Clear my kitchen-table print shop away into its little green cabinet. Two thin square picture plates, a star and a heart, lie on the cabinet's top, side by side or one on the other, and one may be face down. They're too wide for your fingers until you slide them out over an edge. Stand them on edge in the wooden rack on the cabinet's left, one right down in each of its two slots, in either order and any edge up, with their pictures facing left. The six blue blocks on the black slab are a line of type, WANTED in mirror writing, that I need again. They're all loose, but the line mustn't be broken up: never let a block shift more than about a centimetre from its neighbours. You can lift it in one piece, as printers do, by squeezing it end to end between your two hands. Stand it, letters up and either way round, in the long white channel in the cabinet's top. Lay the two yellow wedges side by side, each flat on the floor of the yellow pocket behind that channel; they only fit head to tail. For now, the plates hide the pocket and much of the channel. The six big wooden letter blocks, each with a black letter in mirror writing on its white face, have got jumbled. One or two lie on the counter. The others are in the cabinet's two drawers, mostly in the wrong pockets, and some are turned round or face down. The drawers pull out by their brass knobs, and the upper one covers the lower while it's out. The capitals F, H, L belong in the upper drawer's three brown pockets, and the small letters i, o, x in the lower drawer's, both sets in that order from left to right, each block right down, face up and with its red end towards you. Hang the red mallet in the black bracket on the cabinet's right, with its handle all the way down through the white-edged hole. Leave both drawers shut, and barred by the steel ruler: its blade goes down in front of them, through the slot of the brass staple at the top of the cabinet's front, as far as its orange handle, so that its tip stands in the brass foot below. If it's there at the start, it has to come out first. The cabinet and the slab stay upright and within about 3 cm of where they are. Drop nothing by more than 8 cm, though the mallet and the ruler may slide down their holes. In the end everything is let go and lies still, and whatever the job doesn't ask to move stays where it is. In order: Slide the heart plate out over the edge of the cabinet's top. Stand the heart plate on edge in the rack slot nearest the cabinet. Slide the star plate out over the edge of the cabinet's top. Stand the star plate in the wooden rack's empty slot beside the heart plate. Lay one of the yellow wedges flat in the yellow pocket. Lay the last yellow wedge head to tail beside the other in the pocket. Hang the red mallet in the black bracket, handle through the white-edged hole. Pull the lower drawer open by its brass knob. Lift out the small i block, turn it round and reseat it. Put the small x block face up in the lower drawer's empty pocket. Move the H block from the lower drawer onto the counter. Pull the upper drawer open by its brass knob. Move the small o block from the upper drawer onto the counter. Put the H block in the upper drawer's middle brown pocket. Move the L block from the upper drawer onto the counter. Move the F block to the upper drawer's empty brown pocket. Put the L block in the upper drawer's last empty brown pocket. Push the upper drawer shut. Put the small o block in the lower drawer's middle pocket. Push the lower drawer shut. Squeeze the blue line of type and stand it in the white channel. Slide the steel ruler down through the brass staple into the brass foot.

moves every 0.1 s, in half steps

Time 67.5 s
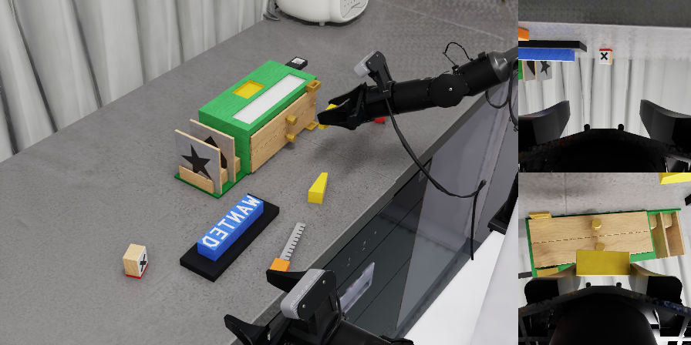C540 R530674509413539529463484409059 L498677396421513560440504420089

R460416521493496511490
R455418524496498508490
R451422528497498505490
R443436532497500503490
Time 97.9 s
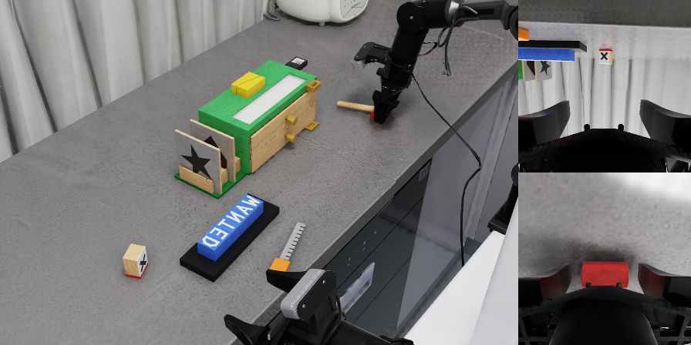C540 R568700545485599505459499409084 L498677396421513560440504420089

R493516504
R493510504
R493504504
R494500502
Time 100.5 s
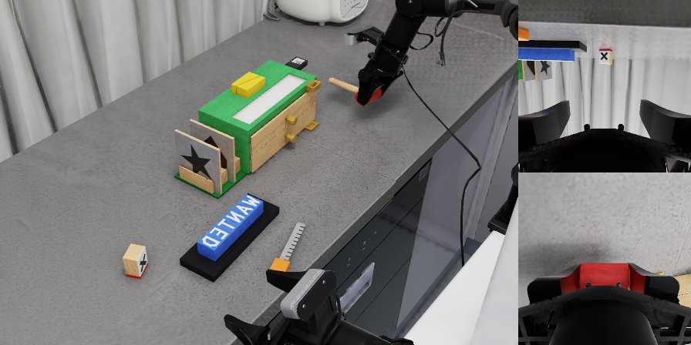C540 R558691545469595501435480427055 L498677396421513560440504420089

R464458504477544525490
R466456503477544525490
R466454503475544526490
R467452504474544525490
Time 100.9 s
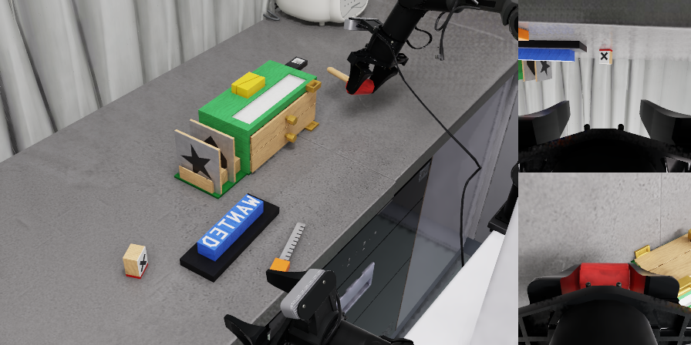C540 R553686544459591499423464447055 L498677396421513560440504420089

R465448506472542526490
R465448506472542526490
R467448504471542527490
R467446504468540527490
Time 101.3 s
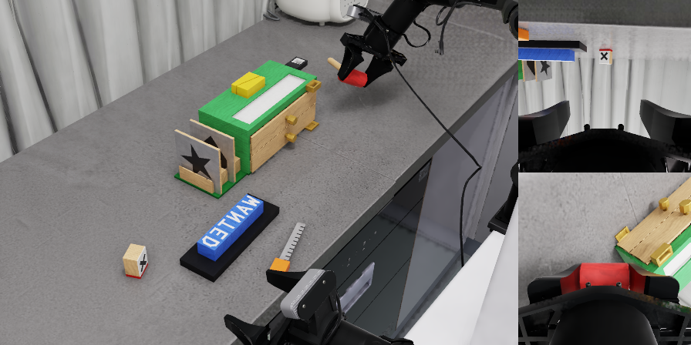C540 R548681545448586497419450471055 L498677396421513560440504420089

R465442506468540527490
R465440506468538527490
R467440504466538528490
R467438504463536528490
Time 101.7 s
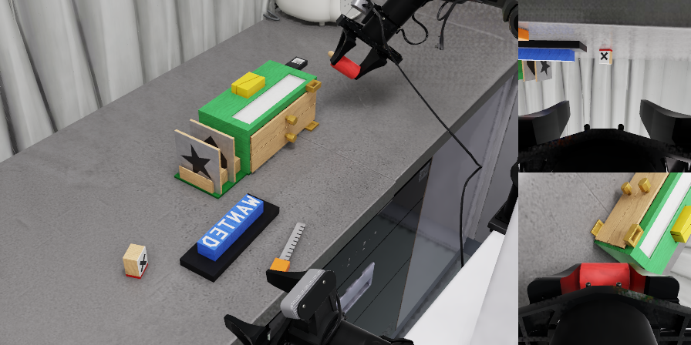C540 R543674545438579495421438497055 L498677396421513560440504420089

R467436504463536528490
R465434506462534527490
R467432504461532528490
R467432504459532529490
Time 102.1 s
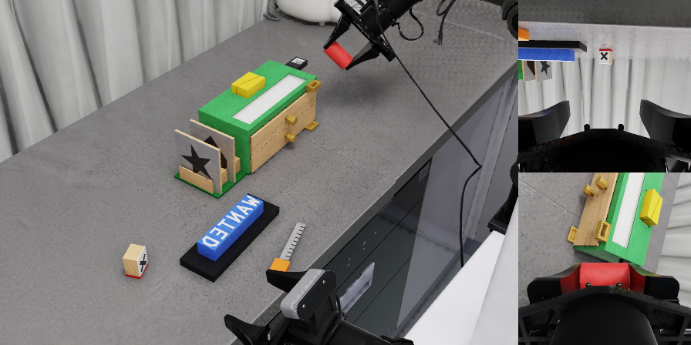C540 R538668546430571493430433524055 L498677396421513560440504420089

R468430506459530529490
R468428506458528530490
R468426506456528529490
R470424504456526529490
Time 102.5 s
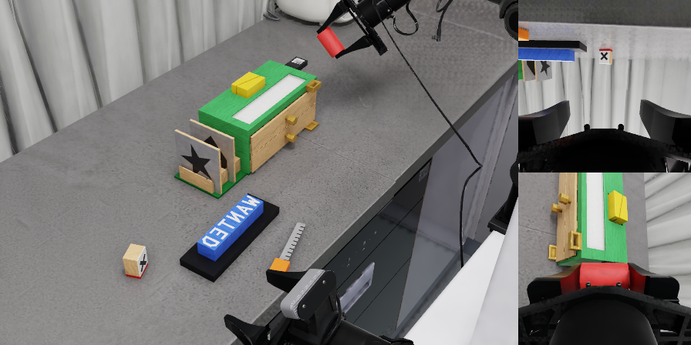C540 R534661547421561492443434549055 L498677396421513560440504420089

R470422504455524530490
R470422504455522530490
R470420504452520530490
R471420506452518530490
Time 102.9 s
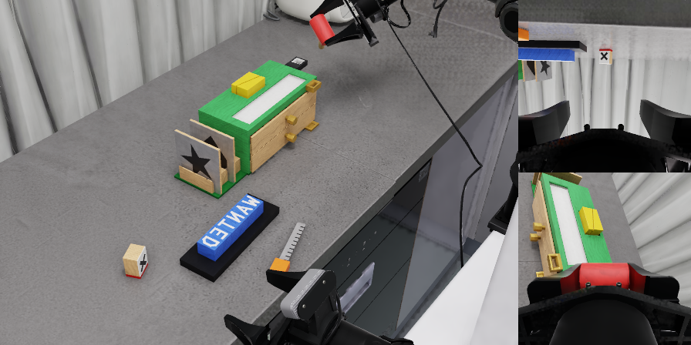C540 R529654548415551490457442570055 L498677396421513560440504420089

R471418506452518530490
R471418509450516531490
R471418509450514531490
R469422513449512530490
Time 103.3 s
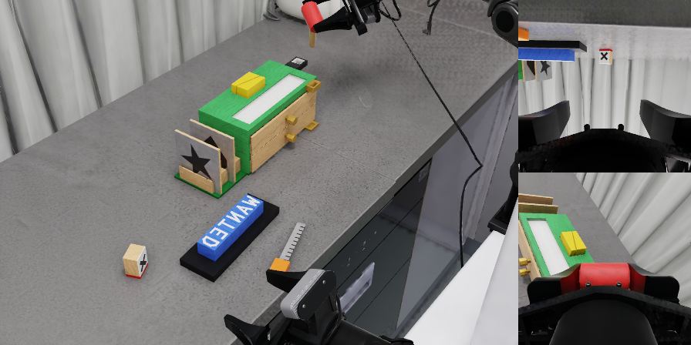C540 R523647551409540489471458586055 L498677396421513560440504420089

R470426514449510530490
R476438515451508526490
R485448510457506523490
R490454506463504521490
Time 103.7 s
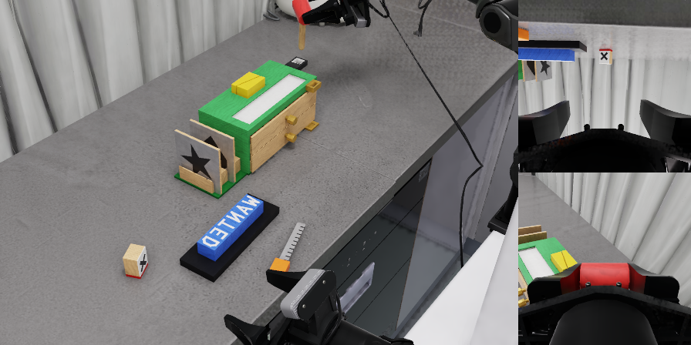C540 R519646555406531487480479596055 L498677396421513560440504420089

R496452498476502518490
R499452496476502518490
R500452497473502518490
R500456497469502519490
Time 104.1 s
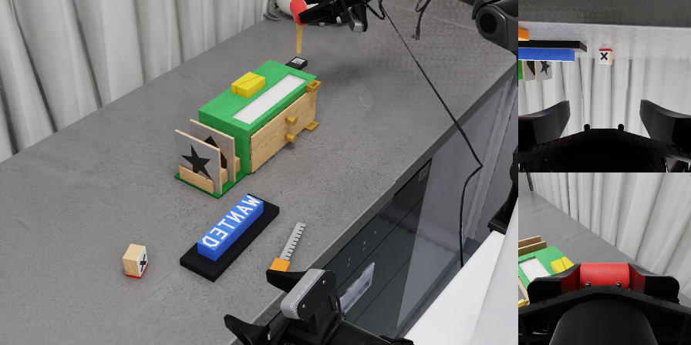C540 R517647556405528486483490598055 L498677396421513560440504420089

R502458499472502516490
R504456492482500515490
R507452489489498515490
R505450488492498515490
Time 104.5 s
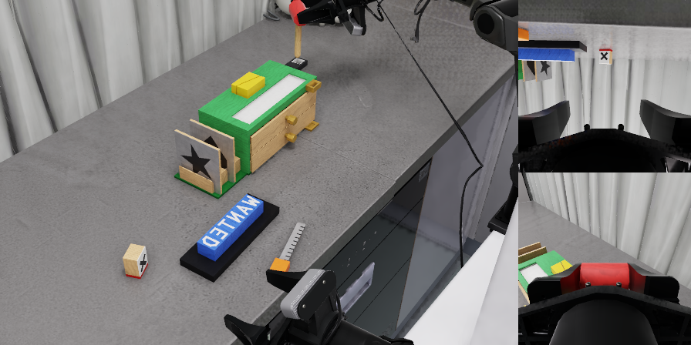C540 R517648557405527486485497599055 L498677396421513560440504420089

R505450488492496515490
R505450488492496515490
R505454488496498514490
R504462492498498510490
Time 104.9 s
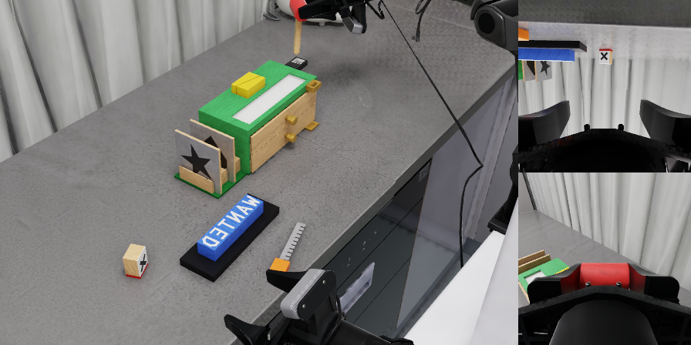C540 R517644556404522485485501599055 L498677396421513560440504420089

R502474493501498507490
R502486496
R502494499
hold
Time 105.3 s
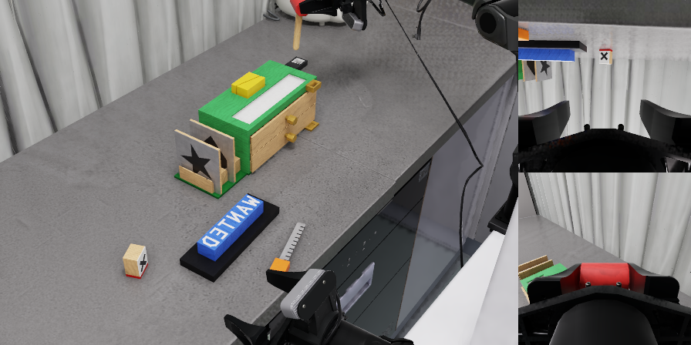C540 R518642556403520484484501599055 L498677396421513560440504420089

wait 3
R500516503502500496490
R498528504503502495490
R500536506504502492490
R498534507501502492490
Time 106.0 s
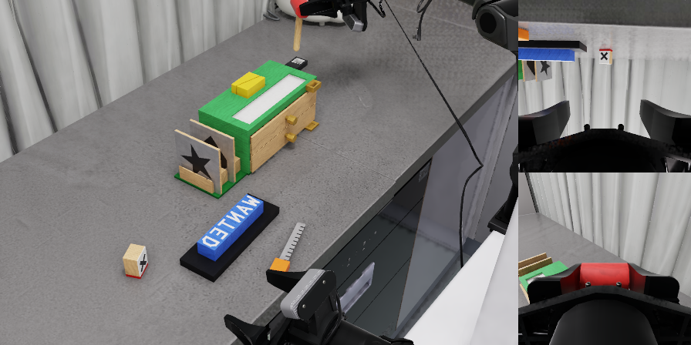C540 R518643556404521484484499599055 L498677396421513560440504420089

R498534507501502492490
R496536508501502492490
R498538510501504492490
R496542511499504490490
